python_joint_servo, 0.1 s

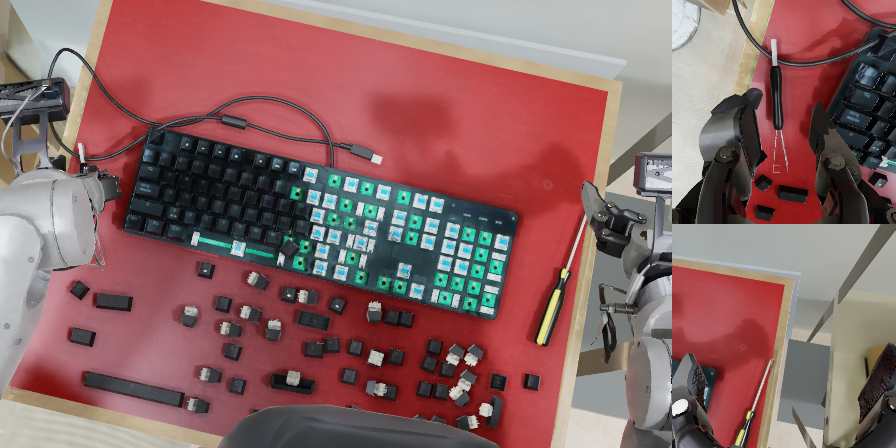R joints -88 -79 93 -125 -76 -4 63, 464 -249 155, 82 12 -57, 15 -99 1, 121. L joints 86 -61 -86 -117 69 34 -87, 375 330 58, 35 10 -93, 33 -94 2, 33. Camera 194 16 1222, 16 3 -99, 19 -98 0
right.servo_j([-1.540, -1.375, 1.630, -2.190, -1.327, -0.070, 1.094])
right.gripper.move(0.121)
left.servo_j([1.495, -1.068, -1.500, -2.037, 1.197, 0.595, -1.526])
left.gripper.move(0.033)

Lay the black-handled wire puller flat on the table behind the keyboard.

left.servo_j([1.495, -1.030, -1.462, -2.027, 1.179, 0.651, -1.526])
left.gripper.move(0.032)
